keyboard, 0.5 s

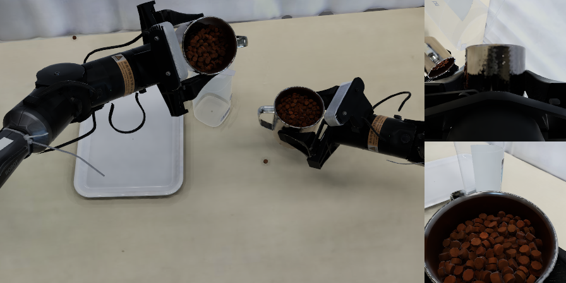R 139 738 442, -79 42 46, 51 1 86, 79. L -19 596 480, 76 29 58, -27 -66 70, 79. Camera 836, -1 88 47, 100 1 0

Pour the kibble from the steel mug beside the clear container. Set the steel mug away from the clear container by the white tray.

R> a22 r9 s4 q2 x41 L> a18 f9 w48 i7 q2 j6 x41
